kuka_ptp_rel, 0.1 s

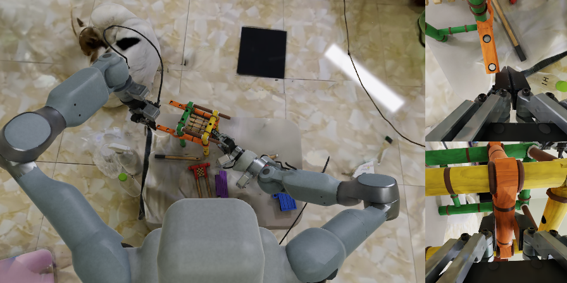R joints -9 40 -77 99 -27 -13 41, 483 6 124, 66 75 5, -2 -5 100, 20. L joints -50 -52 108 -76 -45 -13 71, 481 196 138, -24 -29 -93, -86 51 6, 2. Camera -4 -2 1285, 35 -1 -94, -1 -100 0

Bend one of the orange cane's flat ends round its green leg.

R: GRIP(8.4)
L: PTP_REL {A1 0.25, A2 -0.04, A3 0.05, A4 -0.16, A5 0.13, A6 0.08, A7 -0.42}
L: GRIP(1.6)
